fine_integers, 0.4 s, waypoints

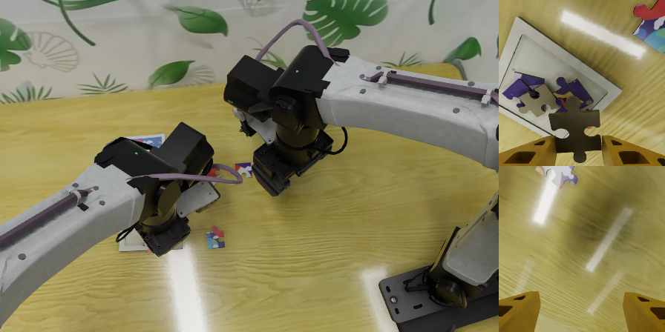R 231 -114 105, -1 0 -100, 43 -90 -1, 55. L 208 109 67, 9 11 -99, -92 -38 -12, 29. Camera -14 23 753, 38 -11 -92, -28 -96 0
23116,-11445,10459,-30599,-6879,198,5520,20786,10907,6707,-25037,16600,-170,2909

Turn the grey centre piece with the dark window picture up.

23111,-11441,10453,-30601,-6871,198,5612,20761,10797,6984,-25029,16643,-273,2530
